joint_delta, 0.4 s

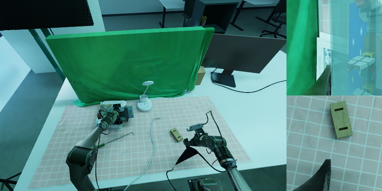R joints -3 59 -42 8 53 -18, 230 -282 160, 41 8 -91, 19 -98 0, 99. L joints -19 105 -79 11 28 67, 485 180 132, 62 -12 -77, -78 -5 -62, 92. Camera -42 31 916, 66 -4 -75, -8 -100 -2

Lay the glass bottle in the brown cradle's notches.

R500500500500500500501 L587487481389460638487
